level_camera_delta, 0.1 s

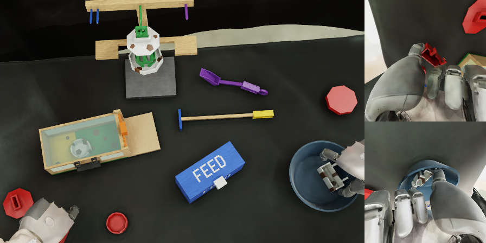R 372 1020 213, 0 100 0, 35 0 -94, 74, tips -57 -55 202, -55 -144 201, -22 -78 97, -3 -80 91, 16 -86 80. L -282 1007 86, -23 97 7, 35 2 94, 60, tips -51 63 198, -51 138 199, -25 79 98, -3 80 93, 15 86 83. Camera 1055, 0 95 32, 100 0 0

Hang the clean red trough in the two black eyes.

R500491501500500500503t500499500i500500500 L502498505500504500483i500500500
